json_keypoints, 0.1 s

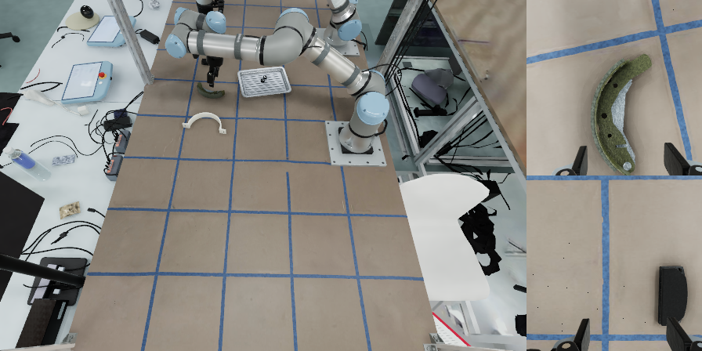R 714 -221 114, -1 0 -100, -1 100 0, 70. L 665 86 88, 16 -4 -99, -20 -98 1, 70. Camera 453 1113 1007, -3 -49 -87, -100 -1 4
{"right": {"points": [714.8, -220.5, 233.8, 714.4, -265.4, 113.8, 713.6, -175.8, 113.7]}, "left": {"points": [645.7, 91.1, 205.9, 656.3, 42.0, 88.1, 674.5, 129.8, 87.2]}}

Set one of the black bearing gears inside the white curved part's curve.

{"right": {"points": [714.8, -220.3, 233.7, 714.5, -265.3, 113.8, 713.7, -175.7, 113.7]}, "left": {"points": [644.4, 90.9, 209.1, 654.5, 42.2, 91.1, 672.4, 129.8, 90.4]}}
